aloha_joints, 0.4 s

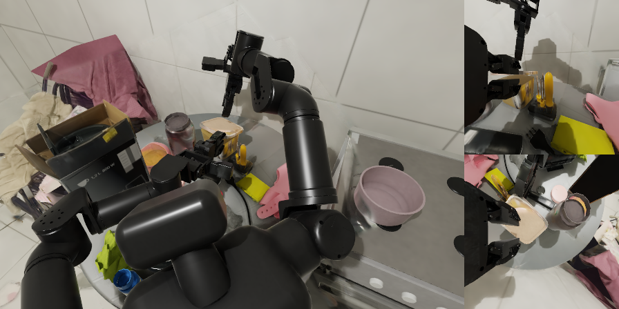R joints 53 -157 -13 -45 -88 18 71, 622 -357 183, 14 24 -96, 87 -50 0, 34. L joints 100 172 86 -96 -13 34 -15, 517 -284 143, 54 -77 -34, -19 28 -94, 12. Camera -111 20 808, 60 -33 -73, -50 -87 -1
[1.750, 3.001, 1.498, -1.679, -0.224, 0.587, -0.269, 0.15, 0.924, -2.744, -0.230, -0.784, -1.542, 0.308, 1.245, 0.42]

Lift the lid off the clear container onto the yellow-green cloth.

[1.730, 2.997, 1.515, -1.698, -0.214, 0.596, -0.296, 0.00, 0.834, -2.658, -0.218, -0.885, -1.547, 0.292, 1.213, 0.44]
